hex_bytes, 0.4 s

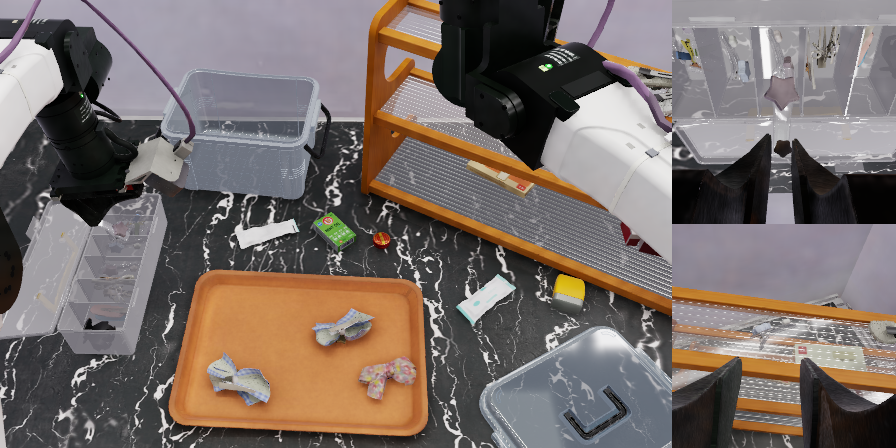R 189 351 573, 45 11 89, 89 -7 -44, 37. L -305 611 539, 14 99 -2, -3 -1 -100, 11. Camera 734, 0 76 65, 100 0 0

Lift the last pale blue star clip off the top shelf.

7F97CF8F56F37228D39CD800800800800800800E99
